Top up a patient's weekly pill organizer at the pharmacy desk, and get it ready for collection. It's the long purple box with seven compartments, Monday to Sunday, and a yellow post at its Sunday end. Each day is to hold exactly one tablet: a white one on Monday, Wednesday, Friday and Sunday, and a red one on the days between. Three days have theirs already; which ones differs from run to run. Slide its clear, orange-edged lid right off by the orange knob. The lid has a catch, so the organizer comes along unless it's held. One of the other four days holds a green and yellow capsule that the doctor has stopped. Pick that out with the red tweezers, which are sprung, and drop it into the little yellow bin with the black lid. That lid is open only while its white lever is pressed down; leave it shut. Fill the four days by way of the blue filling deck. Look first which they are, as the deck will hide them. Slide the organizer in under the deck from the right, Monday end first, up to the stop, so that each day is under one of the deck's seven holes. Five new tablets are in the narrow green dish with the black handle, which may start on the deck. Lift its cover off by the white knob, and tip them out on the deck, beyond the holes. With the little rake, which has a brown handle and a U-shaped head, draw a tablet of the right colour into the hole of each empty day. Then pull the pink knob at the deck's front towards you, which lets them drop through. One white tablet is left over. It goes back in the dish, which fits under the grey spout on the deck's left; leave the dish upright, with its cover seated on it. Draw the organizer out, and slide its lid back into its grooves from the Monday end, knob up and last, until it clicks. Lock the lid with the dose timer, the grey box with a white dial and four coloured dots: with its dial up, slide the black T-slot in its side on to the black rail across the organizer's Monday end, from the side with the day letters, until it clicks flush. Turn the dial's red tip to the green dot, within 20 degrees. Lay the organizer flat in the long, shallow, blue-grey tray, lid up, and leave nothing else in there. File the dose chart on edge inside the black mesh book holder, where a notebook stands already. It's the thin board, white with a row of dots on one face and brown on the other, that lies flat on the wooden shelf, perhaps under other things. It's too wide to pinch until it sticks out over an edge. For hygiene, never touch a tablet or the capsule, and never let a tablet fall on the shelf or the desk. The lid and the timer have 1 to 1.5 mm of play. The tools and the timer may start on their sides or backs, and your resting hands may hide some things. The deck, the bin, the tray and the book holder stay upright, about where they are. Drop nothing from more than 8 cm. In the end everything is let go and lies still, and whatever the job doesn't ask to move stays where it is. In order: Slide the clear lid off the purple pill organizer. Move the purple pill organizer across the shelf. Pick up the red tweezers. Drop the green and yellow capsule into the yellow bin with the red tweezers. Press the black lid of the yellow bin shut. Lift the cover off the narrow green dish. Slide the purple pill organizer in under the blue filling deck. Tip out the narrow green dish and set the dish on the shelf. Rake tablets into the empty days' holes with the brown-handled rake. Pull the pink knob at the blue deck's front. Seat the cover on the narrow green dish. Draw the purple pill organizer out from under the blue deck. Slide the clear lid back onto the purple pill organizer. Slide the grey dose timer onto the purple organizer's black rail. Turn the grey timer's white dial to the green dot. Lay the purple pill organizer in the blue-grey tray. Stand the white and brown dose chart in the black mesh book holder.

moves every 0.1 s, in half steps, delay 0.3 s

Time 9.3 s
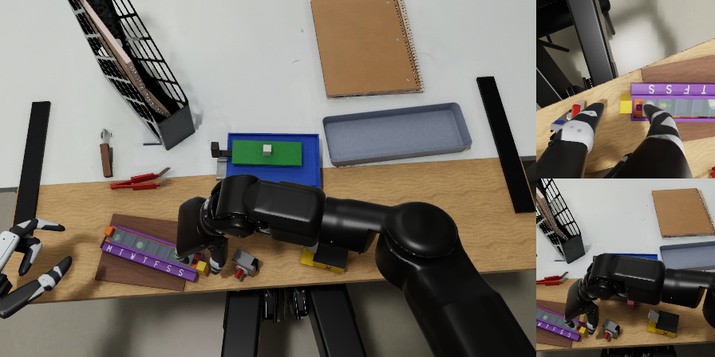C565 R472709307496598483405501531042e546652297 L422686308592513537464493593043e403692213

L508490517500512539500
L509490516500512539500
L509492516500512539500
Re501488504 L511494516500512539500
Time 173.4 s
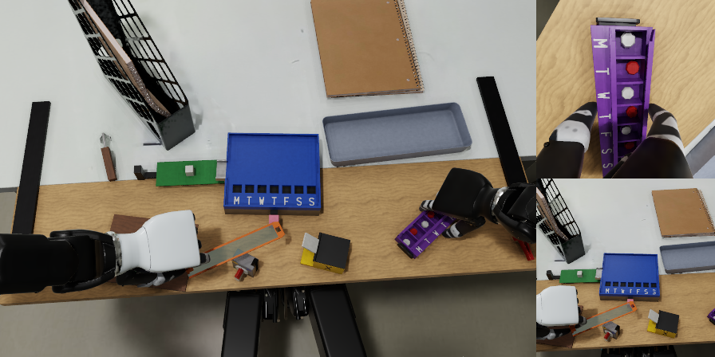C565 R577720332489599511433485573051e620627286 L470700302520597490590486542012e402616277

L583500469497492496493
L586502470495492497493
L584502471495494497493
L584504473494492493493
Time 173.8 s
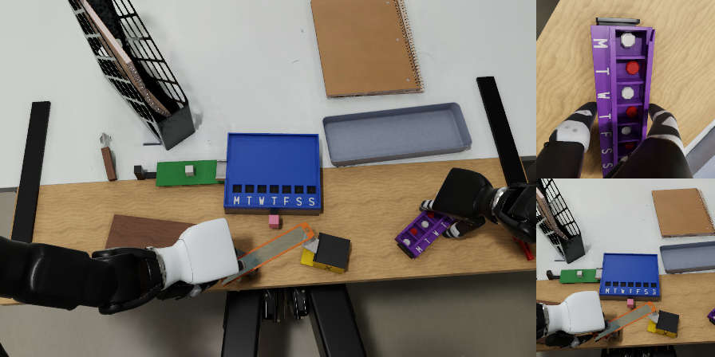C565 R577720332489599511433485573051e620627286 L483699299519598492586487550012e407624283

L586508470494490493493
L580508471494492493493e567642497
L585508468494494491493
L586510472495492495493
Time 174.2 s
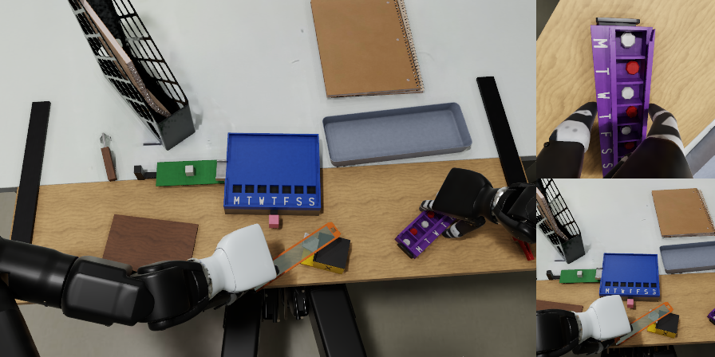C565 R577720332489599511433485573051e620627286 L496699297517598494582489556012e414646286

L579508476495494495493e593590493
L579514478496496493493
L574522483497498496493
L558520484498498498493
